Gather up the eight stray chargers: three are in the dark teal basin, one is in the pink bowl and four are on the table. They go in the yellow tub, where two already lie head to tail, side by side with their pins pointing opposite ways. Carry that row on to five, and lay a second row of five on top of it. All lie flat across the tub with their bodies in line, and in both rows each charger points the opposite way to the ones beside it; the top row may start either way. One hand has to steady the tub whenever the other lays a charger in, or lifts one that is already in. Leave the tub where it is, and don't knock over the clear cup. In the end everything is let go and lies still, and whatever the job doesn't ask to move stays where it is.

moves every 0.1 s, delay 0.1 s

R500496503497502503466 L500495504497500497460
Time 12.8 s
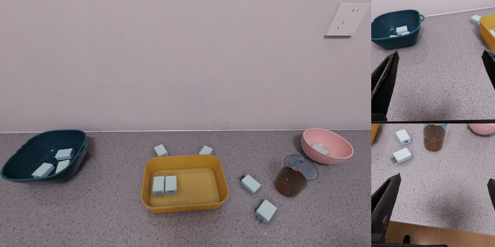C540 R587570255491539592599494512094 L428572253504513599599509494095

R500493506494503506466 L500490508494500495460
R499489511491505509479 L501485514492500494460
R499489513489505510500 L501484517492500493464
R500489517487508510500 L501485522491499492476
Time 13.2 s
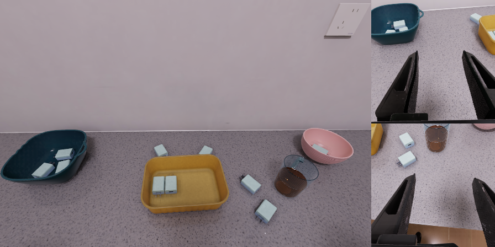C540 R586566258491544589600505507061 L427569257503521598600501496043

R497490519486506511500 L503487525490499491490
R503491523486511511500 L501489529489498492500
R500493524486509511500 L501492530490498493500
R497495526486508510500 L499495531490497493500
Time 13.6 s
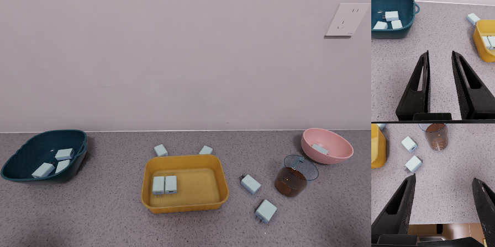C540 R586561264492555583598521495060 L428564265505533594599490498027

R496497527486508509500 L501498531490498493500
R497500530486509507500 L504500531491499494500
R497502533485510506500 L507503530492500496500
R493506535486509503500 L512505529493501497500
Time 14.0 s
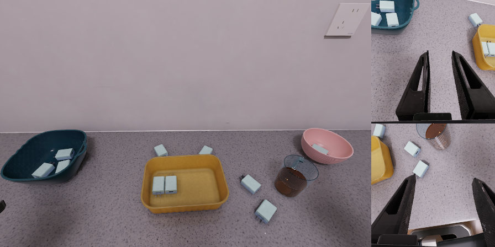C540 R585558276495569572591533475060 L428564278504546589598479506027

R491508535487508500500 L515506528493502497500
R485511533488506498500 L520507525494503498500
R483512532490506496500 L521508523494503500500
R479515529491505495500 L525509520495504500500
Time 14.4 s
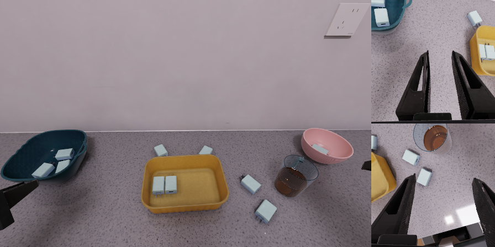C540 R582560289503578562586529458060 L433567288506554584597477508027

R478517528492505495500 L526509519495504500500
R479520527492506497500 L528509517496504501500
R480522526492507498500 L528509516496504501500
R481525524492507498500 L529511514496504501500
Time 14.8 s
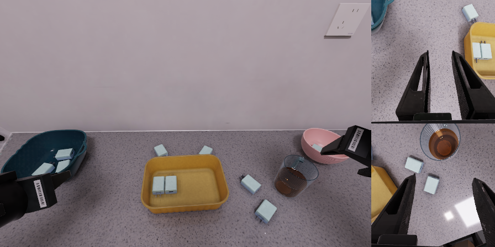C540 R575565300512583554582522447060 L441571295508559580597479507027

R481526522493507497500 L528512514497503501500
R482528520493507497500 L528514513497503501500
R481529519494507497500 L526516513496502501500
R482531517494507496500 L524518514496501500500
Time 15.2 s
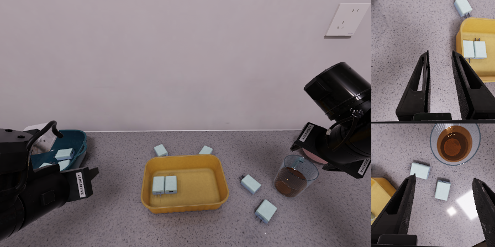C540 R568573309519587546575517437060 L451576300508563577598481506027

R481532515494506496500 L523518514496501500500
R482534513495505496500 L522520512496501501500
R482534512496505496500 L522520512496500501500
R483535509496505495500 L522522510496500501500
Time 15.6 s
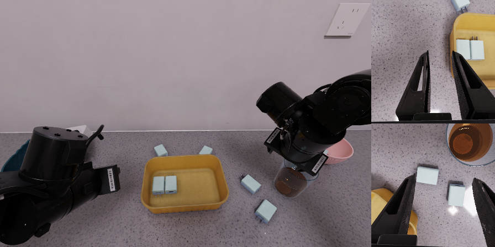C540 R561584315526588539569511429060 L459583305507568573598482507027

R484535508496505495500 L522523509496501501500
R490524504497502497500 L515514505
R493522503498501497500 L512512504
R493521502498503497500 L512512504499500500500
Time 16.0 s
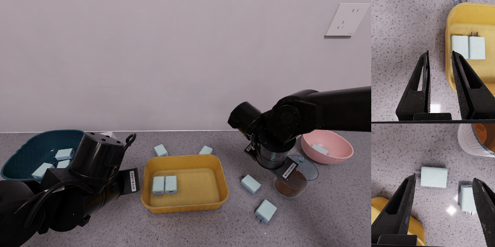C540 R556594318533588534565505424060 L464591308506571570598483508027

R491521503498503497500 L513516503
R495517500498501497500 L509510502
R497514500 L507507501499501500500
R498513499499500499500 L507506501
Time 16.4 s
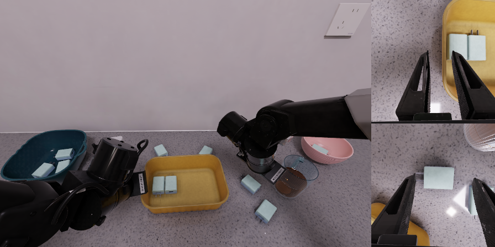C540 R553601319536588532563503422060 L467596309505573569598484509027

R499512499499501499500 L507507501499501500500
R500512498 L506507501
R499511499498500498500 L505506501
R499510499 L505505501
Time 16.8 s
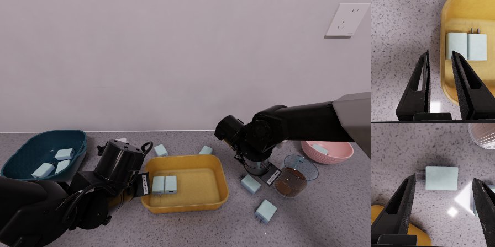C540 R552604319536588532562503422060 L469598310505573568598485509027

R499510499499501498500 L505506500499500500500
R499508499 L505505500
R499506499 L504503499
R500503499 L504500500
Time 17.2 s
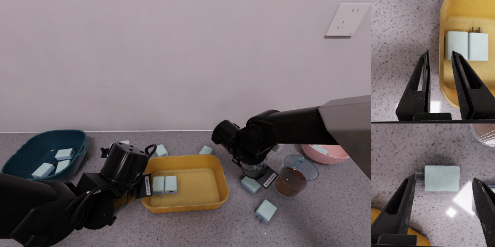C540 R552607319538587531561501421060 L469601310504574567598485510027

L503499500
L503499500
L503499500
L503499500
L502500500
hold
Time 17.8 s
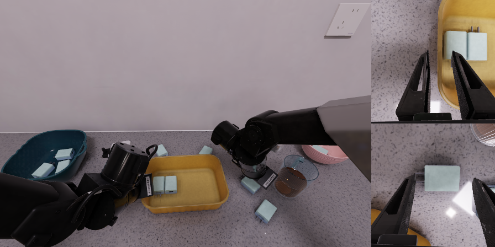C540 R552607319538587531561501421060 L470601310505574567598485510027

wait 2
R500504500 L501502500
R500506500 L501503500
R500508499 L501505499
R500508499499499500500 L501505499
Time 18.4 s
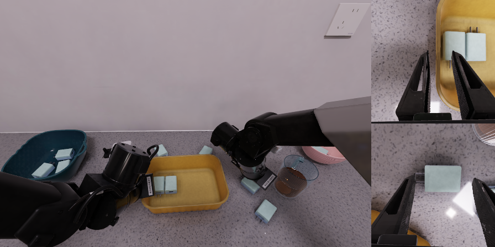C540 R552608319538587531561501421060 L471601310505573568598484509027

R500508499 L501505499
R500508499 L500506499
R500508499 L500505499
R500508499 L500507499
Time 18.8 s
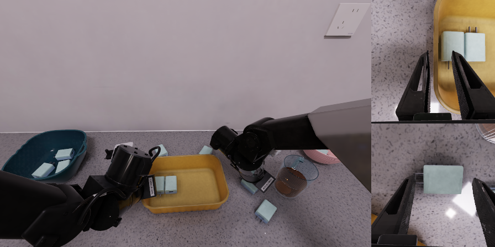C540 R552611319538587531562501421060 L471602311506573568598484509027

R500508499 L499508499
R501508500 L499509498
R501508500 L499509499
R501508500 L499509499
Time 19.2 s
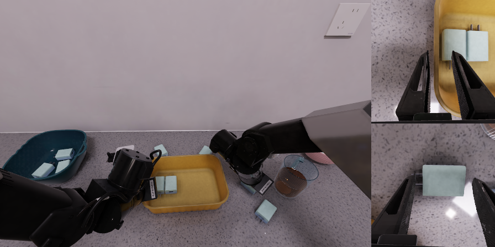C540 R551614319538587531562501421060 L472605311506573568598484509027

R501509500 L498509499
R500508500 L498508499
R501504499 L498505499
L498502499
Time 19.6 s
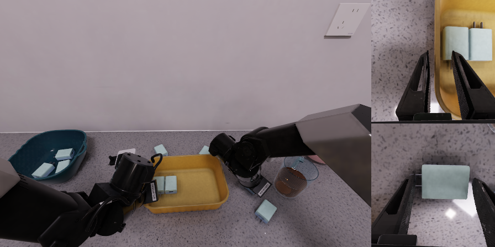C540 R551617319538587531562501421060 L472607310506573568598484509027

R501499500500499500460 L498501500500501500480
R500499501500499500460 L498500500500501500480
R500500500500500500460 L498500499499500500490
R501499500500500500460
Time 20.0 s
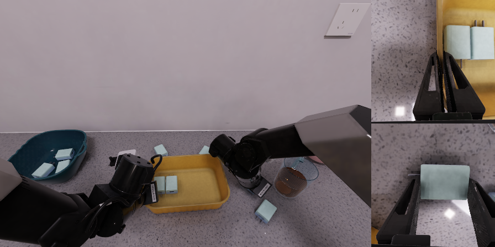C540 R551617318538587531562500422047 L472608310506573568598484508007

R501499501500500500460
hold
L499500500500500500506
hold
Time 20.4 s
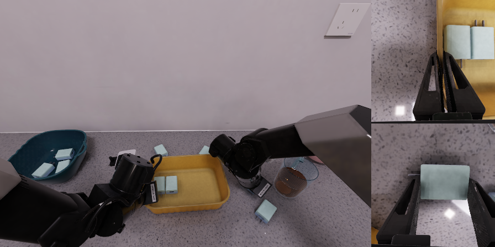C540 R551617318538587531563500422047 L472608310506574567598484508007

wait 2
R500494500498496501490
R500488500496492501490
R499481500494489501490
R499476501493486502490
R496473502493484503490
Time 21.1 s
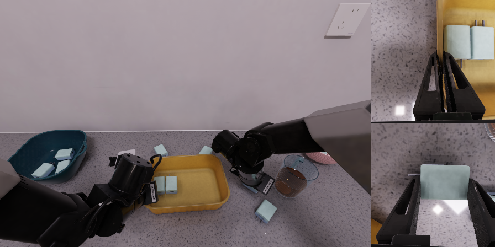C540 R551614318534590528573493432047 L472608310506574567598484508007

R496472502494484502490
R493474502494484502490
R490476502494484503490
R487478502495484503490
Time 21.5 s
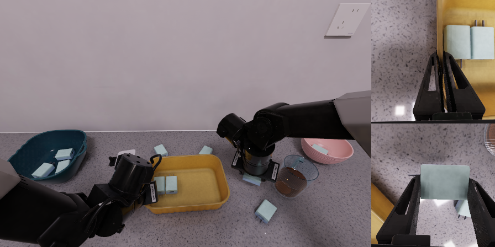C540 R549605318527593526586489451047 L472608310506574567598484508007

R486479502495484503490
R482482501495483503490
R479485501496483503490
R477490500495483503490
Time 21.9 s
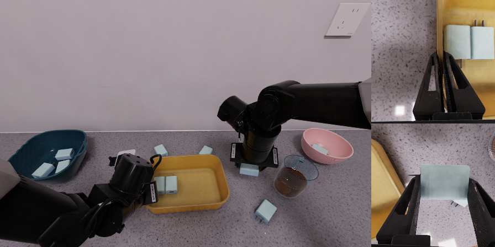C540 R543596318516596524597490477047 L472608310506574567598484508007

R476492500495482503490
R475495501496482503490
R474497500497482503490
R474499500498482504490
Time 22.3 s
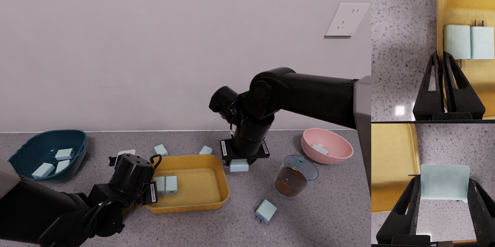C540 R536592318507598521600492501047 L472608310506574567598484508007

R474500499499482505490
R474501499500482505490
R474501499502482506490
R474502500502482506490
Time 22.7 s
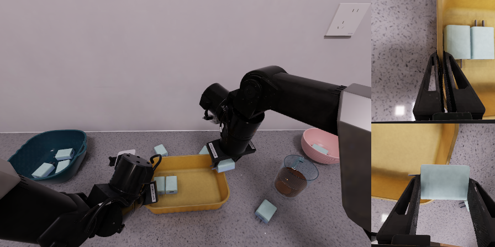C540 R525592318495598520595499530047 L472608310506574567598484508007

R476502498501482505490
R475501500502482505490
R474503500503482505490
R476507499503482505490
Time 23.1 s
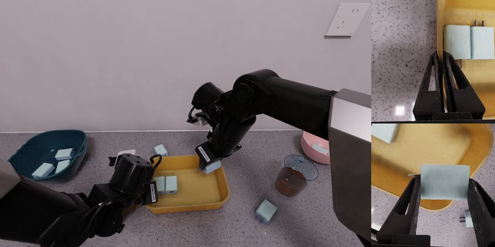C540 R515592318483596520584504555047 L472608310506574567598484508007

R478508498503482506490
R481508498502482505490
R483505499502482504490
R484506500502483504490
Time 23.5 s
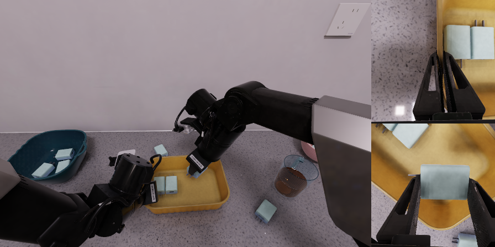C540 R507595318471594517565506575047 L472608310506574567598484508007

R486509499502483503490
R488512498502483503490
R489511499503483504490
R493511499503483504490
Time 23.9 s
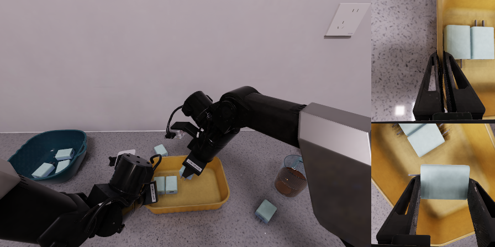C540 R502598318462592512543506590047 L472608310506574567598484508007

R495510499503483504490
R497510501502484503490
R497509501502484502490
R497510501503484503490
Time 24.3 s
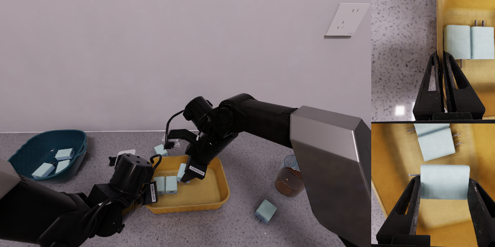C540 R499601317456589506518502598047 L472608310506574567598484508007

R499512500503485504490
R501510500502488503490
R501508500501490502490
R500507502501495502490
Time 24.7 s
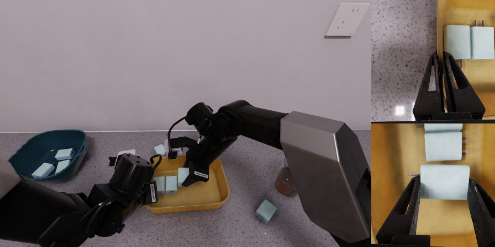C540 R499605317452588499497499600047 L472608310506574567598484508007

R501508503499499500490
R503508501
R501506502
R501504500
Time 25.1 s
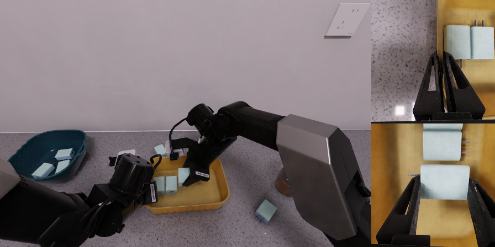C540 R499607318451587498494499600047 L472608310506574567598484508007

hold
hold
hold
hold
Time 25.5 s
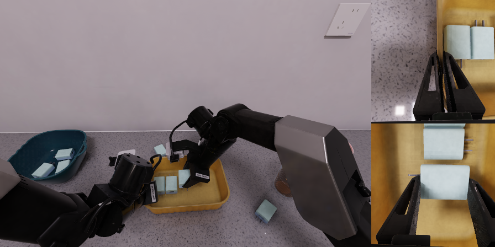C540 R499609317452587498494499600047 L472608310506574567598484508007

R500501501500499500490
R501503502500498500490
R501507502
R501511500
R501510499
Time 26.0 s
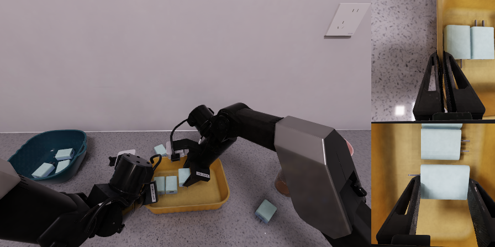C540 R499608318451587498492498600047 L472608310506574567598484508007

R500508499
R499508500
R499507499
R498507500
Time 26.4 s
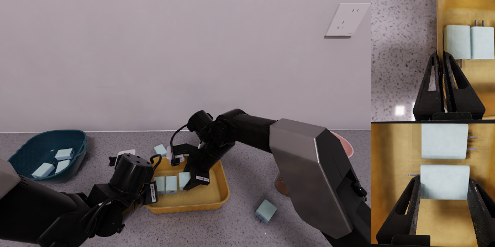C540 R499613318451587497492499600047 L472608310506574567598484508007

R498509499
R498507499
R500507498
R500506498
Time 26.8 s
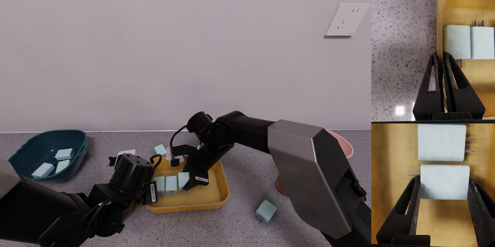C540 R499614318451587498492498600047 L472608310506574567598484508007

R500504498499500500516
R499502499499500500516
R499501500500500500513
hold
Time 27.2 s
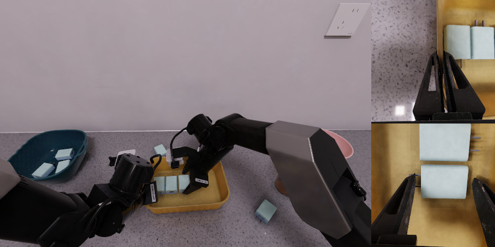C540 R499615318451587497492499600061 L472608310506574567598484508007

hold
hold
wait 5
R500489500499503499500
R500478500498507498500
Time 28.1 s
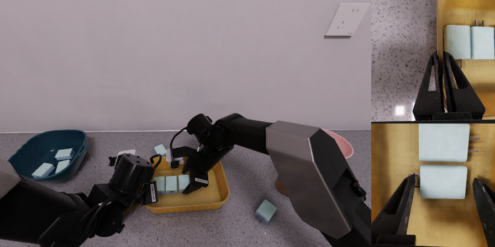C540 R499615318451587497493500600062 L472608310506574567598484508007

R503468503499511498500
R506464503499514499500
R516465505499515498500
R523467507499515497500
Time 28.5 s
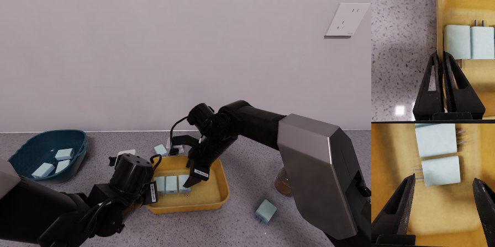C540 R501605318454589501510504599062 L472608310506574567598484508007

R530474509498516497500
R534479511498517497500
R536482511497518496500
R536483511497517496500
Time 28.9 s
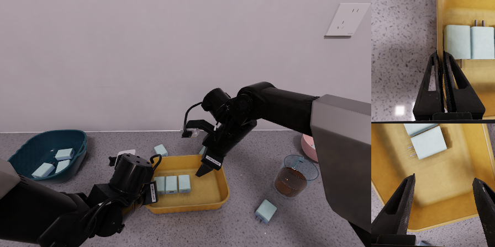C540 R512597321460591507533508594062 L472608310506574567598484508007

R537487511496517495500
R537489511496517495500
R537492512497517495500
R537494511497518495500
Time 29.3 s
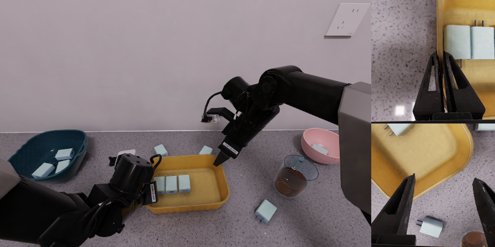C540 R526592325468594510556510583062 L472608310506574567598484508007

R538494511498518496500
R538494511499518496500
R539494511499518496500
R538495511500517497500
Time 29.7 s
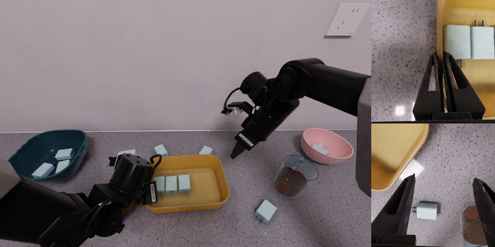C540 R539591328476596513573509567062 L472608310506574567598484508007

R538497510500518497500
R539497509500518496500
R538497510499518496500
R538498510498518496500
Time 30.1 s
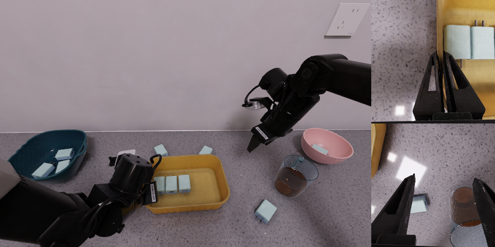C540 R555590333486598517590506544062 L472608310506574567598484508007

R538499512500518497500
R538503512500518497500
R539503510502518497500
R538502511504518497500
